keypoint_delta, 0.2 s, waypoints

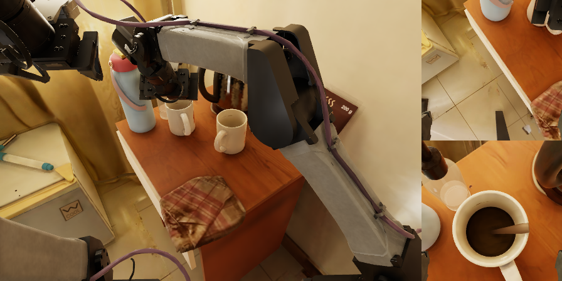R -107 360 555, 6 77 63, 100 -1 -8, 90. L -245 203 379, 0 89 46, 100 0 0, 89. Camera 510, -2 69 72, 100 3 0

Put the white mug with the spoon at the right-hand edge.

R499531517497500498498501499 L499499500508500497499501501
